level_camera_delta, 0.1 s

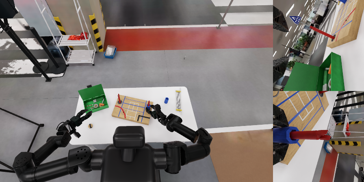R 110 1249 627, -45 50 74, 86 0 52, 36. L -406 1101 525, 54 25 81, -81 41 42, 57. Camera 1327, 0 84 55, 100 1 0

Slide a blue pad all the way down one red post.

R501505499500500500518 L500500500500500500501
